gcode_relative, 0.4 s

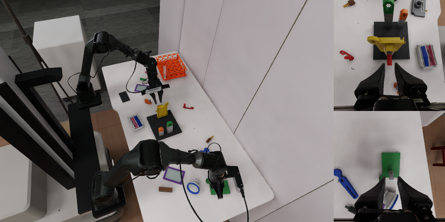R 445 -418 67, 15 -5 -99, -31 -95 1, 31. L 361 107 91, 1 -50 -87, -100 -3 0, 23. Camera 134 -627 959, 22 58 -78, 93 -36 0

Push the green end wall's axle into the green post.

T1 G91 G1 X1.5 Y-0.7 Z-9.4 A0.0 B0.0 C0.0 S31.0
T2 G91 G1 X0.0 Y0.0 Z0.0 A0.0 B0.0 C0.0 S23.3
